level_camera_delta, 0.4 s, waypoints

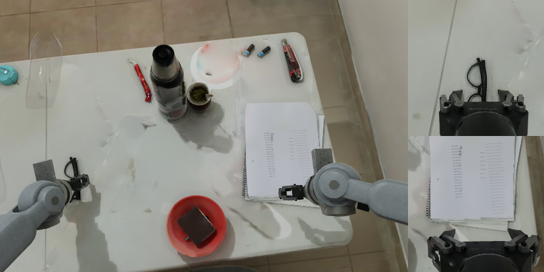R 266 1083 213, -1 99 14, 100 0 3, 101. L -390 1161 273, -8 91 40, 97 -1 22, 72. Camera 1182, 0 94 33, 100 0 0

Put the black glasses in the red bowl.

R498497498499500500499 L499504500500499501428
